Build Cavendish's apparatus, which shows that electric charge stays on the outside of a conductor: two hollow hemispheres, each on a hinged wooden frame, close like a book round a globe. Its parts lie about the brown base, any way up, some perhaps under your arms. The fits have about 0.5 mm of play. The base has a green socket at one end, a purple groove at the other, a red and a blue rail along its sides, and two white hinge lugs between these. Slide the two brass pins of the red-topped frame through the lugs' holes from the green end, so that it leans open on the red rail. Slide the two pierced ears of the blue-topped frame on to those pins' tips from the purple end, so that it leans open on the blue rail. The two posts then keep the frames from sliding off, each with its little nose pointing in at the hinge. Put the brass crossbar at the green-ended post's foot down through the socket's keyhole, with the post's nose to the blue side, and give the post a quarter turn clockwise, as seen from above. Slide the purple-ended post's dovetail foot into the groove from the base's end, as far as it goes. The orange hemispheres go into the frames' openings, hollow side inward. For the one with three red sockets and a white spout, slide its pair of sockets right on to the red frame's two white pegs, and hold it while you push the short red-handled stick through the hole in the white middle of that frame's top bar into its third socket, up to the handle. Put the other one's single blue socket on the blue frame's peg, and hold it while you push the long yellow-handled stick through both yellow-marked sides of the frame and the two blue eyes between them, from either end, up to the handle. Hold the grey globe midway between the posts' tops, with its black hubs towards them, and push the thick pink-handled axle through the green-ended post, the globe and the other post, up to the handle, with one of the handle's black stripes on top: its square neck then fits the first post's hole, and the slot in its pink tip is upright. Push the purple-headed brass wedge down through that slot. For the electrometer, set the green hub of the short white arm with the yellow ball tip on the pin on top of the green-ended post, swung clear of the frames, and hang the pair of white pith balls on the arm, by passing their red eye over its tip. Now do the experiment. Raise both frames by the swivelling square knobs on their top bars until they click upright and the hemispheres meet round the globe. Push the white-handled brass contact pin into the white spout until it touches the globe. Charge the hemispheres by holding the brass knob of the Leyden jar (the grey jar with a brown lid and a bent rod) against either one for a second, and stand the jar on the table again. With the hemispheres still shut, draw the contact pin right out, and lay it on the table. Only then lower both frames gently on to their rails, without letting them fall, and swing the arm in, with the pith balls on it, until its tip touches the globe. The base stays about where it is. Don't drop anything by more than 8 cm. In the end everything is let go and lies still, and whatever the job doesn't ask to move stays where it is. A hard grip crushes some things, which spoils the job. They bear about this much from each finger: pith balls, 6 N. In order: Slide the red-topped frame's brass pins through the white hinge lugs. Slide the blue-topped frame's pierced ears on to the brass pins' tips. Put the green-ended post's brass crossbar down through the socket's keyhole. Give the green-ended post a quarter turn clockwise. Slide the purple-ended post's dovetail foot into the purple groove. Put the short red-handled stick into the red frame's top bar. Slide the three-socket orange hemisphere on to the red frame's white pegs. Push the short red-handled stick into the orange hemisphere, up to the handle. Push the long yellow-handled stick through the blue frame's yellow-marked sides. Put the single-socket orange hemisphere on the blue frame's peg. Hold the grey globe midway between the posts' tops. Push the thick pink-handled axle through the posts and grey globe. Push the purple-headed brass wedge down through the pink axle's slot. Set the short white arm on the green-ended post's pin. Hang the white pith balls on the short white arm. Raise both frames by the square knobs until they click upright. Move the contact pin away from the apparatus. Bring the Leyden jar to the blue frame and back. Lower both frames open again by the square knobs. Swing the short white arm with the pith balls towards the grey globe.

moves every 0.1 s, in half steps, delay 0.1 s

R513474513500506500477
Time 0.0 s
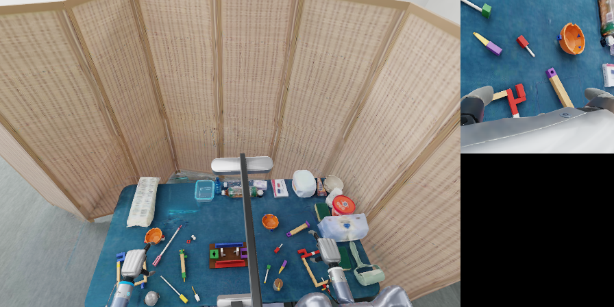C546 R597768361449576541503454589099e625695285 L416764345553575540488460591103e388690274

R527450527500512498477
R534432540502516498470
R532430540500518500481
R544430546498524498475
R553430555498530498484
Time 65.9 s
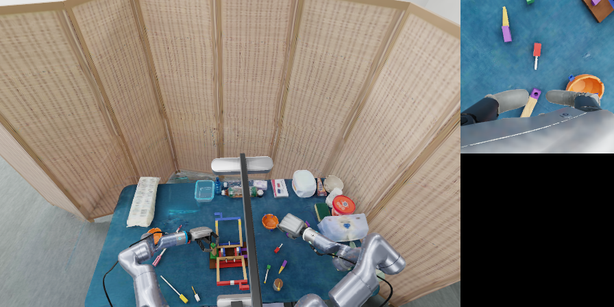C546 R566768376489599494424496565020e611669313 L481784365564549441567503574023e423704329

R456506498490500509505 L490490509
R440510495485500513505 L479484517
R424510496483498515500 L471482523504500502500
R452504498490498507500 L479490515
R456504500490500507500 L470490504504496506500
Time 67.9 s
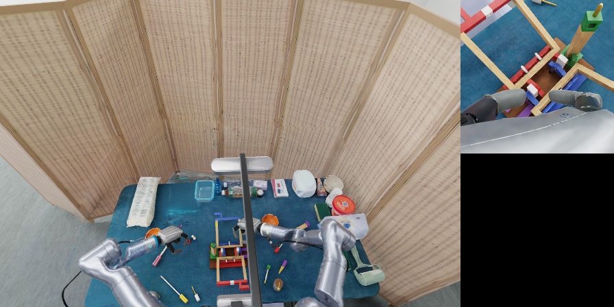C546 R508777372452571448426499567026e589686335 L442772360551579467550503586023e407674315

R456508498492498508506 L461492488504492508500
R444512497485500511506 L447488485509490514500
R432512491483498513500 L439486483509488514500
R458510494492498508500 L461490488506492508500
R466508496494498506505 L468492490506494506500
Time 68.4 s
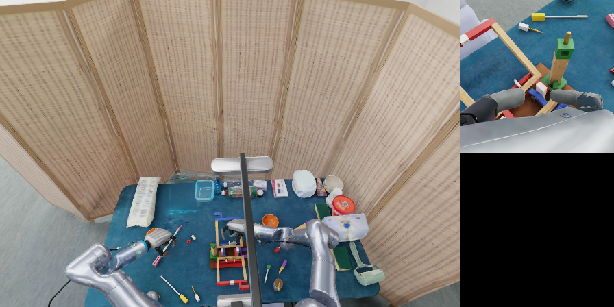C546 R496779371446560441426499567029e581692339 L431770357545586476545502589023e405669310

R464506498492500508505 L468492492506494508500
R464506496494498506500 L468492490504492508500
R474506497494498504500 L474494493504494506500e491490480
R480504497494498504500 L478496493502496504500e491494482
R484504497 L484496497502498504500
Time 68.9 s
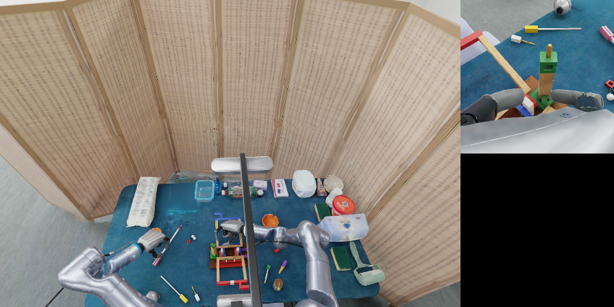C546 R490780370444554437426500567030e576696340 L425768355541589480541501591023e403667307

R484504497498500504500 L488496497504498504500
R484502497 L488496495
R484502499496500504500 L486496497502496502500
R484500501 L486496497
R492502500 L490498497
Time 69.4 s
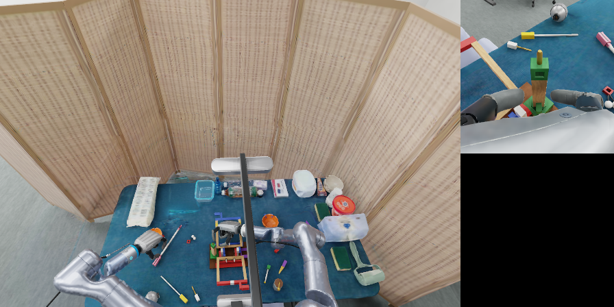C546 R486781370442551436425500567030e573698340 L422768354539590483539500592023e402666305

L496498500
hold
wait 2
R492504492498500502500
R487510487
R487510485
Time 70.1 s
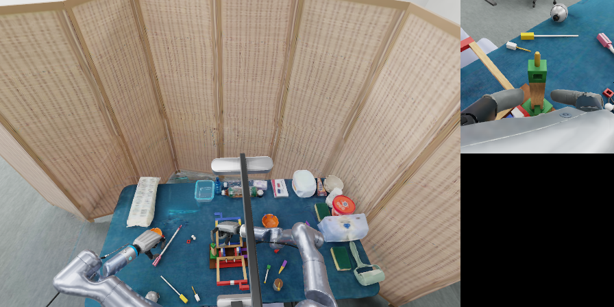C546 R484782368443550435425500566031e572699340 L421767354539590483539500592023e402666304

R492504494
R494504494
R492506492
R491506490
R492504492
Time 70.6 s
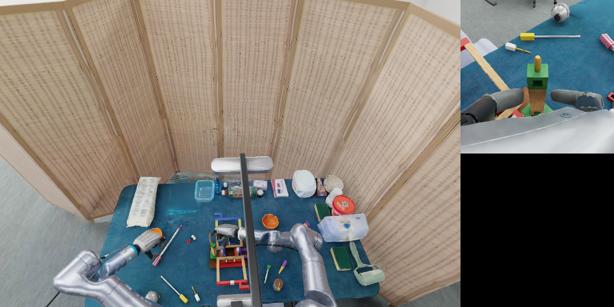C546 R482784366443550435425500566031e572701340 L421767354539590483539500592024e402666304

R494504494
R494504494
R496500498498500500466
R498498500498500500466
R500500500500500500484
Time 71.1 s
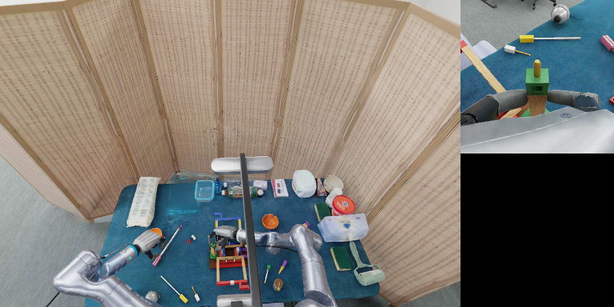C546 R481784365443549435425501566019e572702340 L421767354539590483539500592024e402666304

R500500500500500500484
R500500500500500500484
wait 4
R500500500500516500490
R500500500500532500490
R502498498492544502490
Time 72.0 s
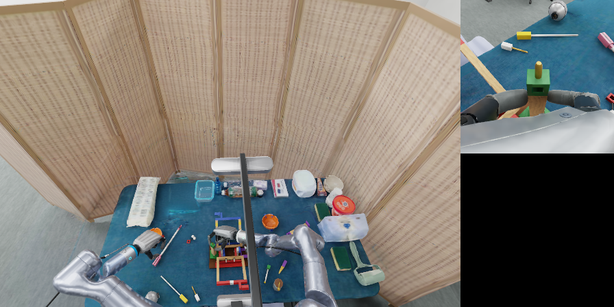C546 R481784366438553442431498572019e574704339 L421767354539590483539500592024e402666304

R500498498490546503490
R500500498492548504490
R500500498494546504490
R500500498496542502490
R498498498498540502490
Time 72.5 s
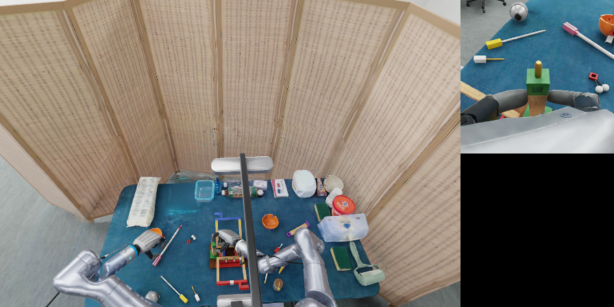C546 R482784366420550468463500593019e573709337 L421767354539590483539500592024e402666304

R498500498498540502490
R498500498498542500490
R498500498500534500490
R498500498500526500490
R498500498500512500490
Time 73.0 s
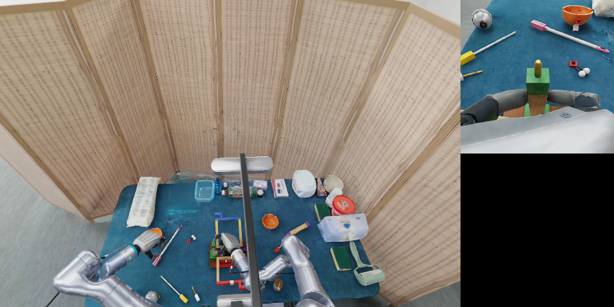C546 R482784366414550495494500600019e563717335 L421767354539590483539500592024e402666304

hold
hold
hold
R500500500500500502516
R500498500500500502516
R498498498500500500514
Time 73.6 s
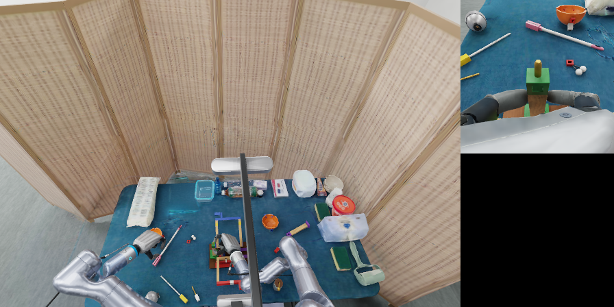C546 R481784366413550495495500600024e562719334 L421767354539590483539500592024e402666304

R500500500500500498505
hold
hold
hold
R522486501
R546472502
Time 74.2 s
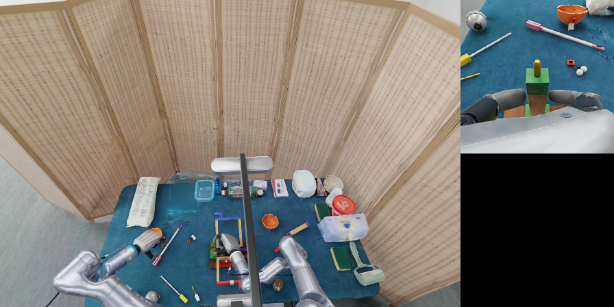C546 R484782365413550495494501600026e564714336 L421767354539590483539500592024e402666304

R554440511502500494505
R547414512503500488505
R541394516505498486505
R543394516505498484505
R561414521507498476505
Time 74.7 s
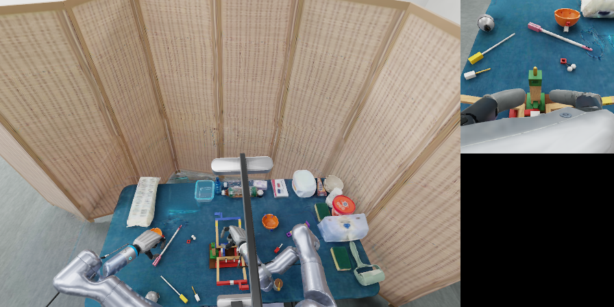C546 R495763368419559495493499600028e572699339 L421767354539590483539500592024e402666304

R577434526508496468505
R581468526508496466505
R573486524508496470500e537448486
R557502515505496476500e531472488
R559506519505498476500
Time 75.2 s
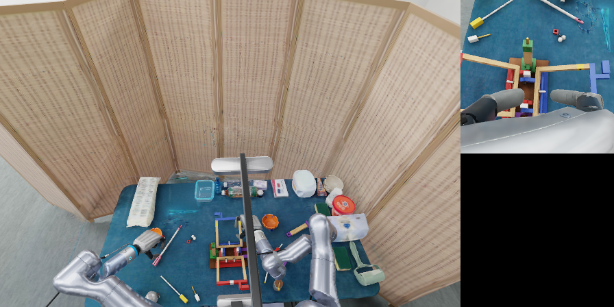C546 R512754374437578497488494599030e580680338 L421767354539590483539500592024e402666304

R565512519505494472500
R563512519505496476500
R563512519505498476500
R567512519507496472500
R561510519507498474500
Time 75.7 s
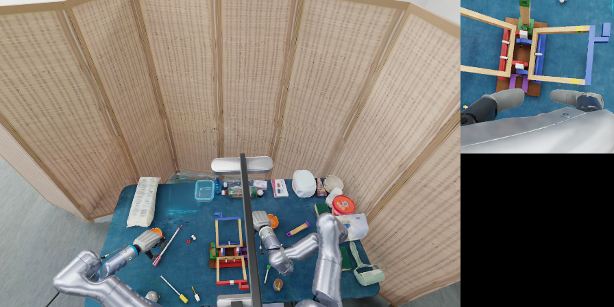C546 R529757379459591500481492598030e585674335 L421767354539590483539500592024e402666304

R561512519505498474500
R567512521505496472500
R561510519505496476500
R563510517507496476500
R567512519507496472500
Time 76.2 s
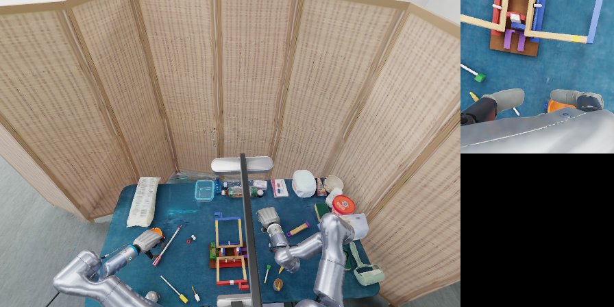C546 R544759384480598504475491597030e587672334 L421767354539590483539500592024e402666304

R563512519505498474500
R563510519505498474500
R569512520507496472500
R563512517505496476500
R563512517505496474500
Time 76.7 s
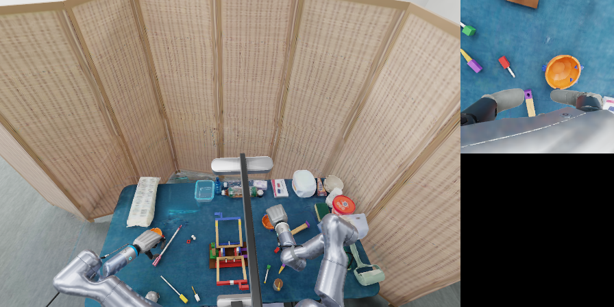C546 R558762388500600509471492595030e589672333 L421767354539590483539500592024e402666304

R567512521507496472500
R561512517507498476500
R561512515505498474500
R567512519505496472500
R563512517505496476500
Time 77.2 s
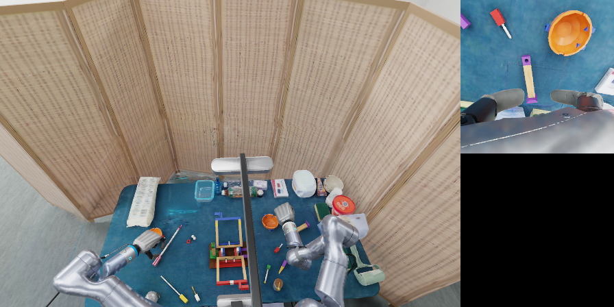C546 R574764394524596516465493593030e590676333 L421767354539590483539500592024e402666304

R561520515505496474500
R563526517505496472500
R561526515505498474500
R555536515505498478500
R551548513505496478500
